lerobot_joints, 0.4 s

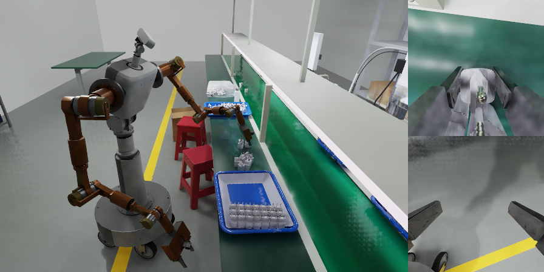R joints 115 -88 -68 -78 11 51 -7, 605 -442 -190, 49 -2 -87, -1 -100 1, 84. L joints 30 82 -68 -82 -7 99 -61, 753 373 36, 33 16 -93, 43 -90 0, 32. Base. Head 48 45. Camera 921 -1167 857, -27 85 -45, 95 31 0
{"right_j1.pos": 114.8, "right_j2.pos": -88.2, "right_j3.pos": -68.5, "right_j4.pos": -77.8, "right_j5.pos": 10.9, "right_j6.pos": 51.1, "right_j7.pos": -7.1, "right_grip.pos": 100, "left_j1.pos": 30.2, "left_j2.pos": 81.6, "left_j3.pos": -67.8, "left_j4.pos": -81.7, "left_j5.pos": -6.6, "left_j6.pos": 98.9, "left_j7.pos": -61.3, "left_grip.pos": 38, "forward.pos": 0.0, "left.pos": 0.0, "turn_left.pos": 0.0, "pan.pos": 48.0, "tilt.pos": 45.1}

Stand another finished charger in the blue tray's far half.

{"right_j1.pos": 114.8, "right_j2.pos": -88.2, "right_j3.pos": -68.5, "right_j4.pos": -77.8, "right_j5.pos": 10.9, "right_j6.pos": 51.1, "right_j7.pos": -7.1, "right_grip.pos": 100, "left_j1.pos": 29.9, "left_j2.pos": 81.6, "left_j3.pos": -67.8, "left_j4.pos": -82.4, "left_j5.pos": -6.6, "left_j6.pos": 100.0, "left_j7.pos": -61.2, "left_grip.pos": 0, "forward.pos": 0.0, "left.pos": 0.0, "turn_left.pos": 0.0, "pan.pos": 48.0, "tilt.pos": 45.1}
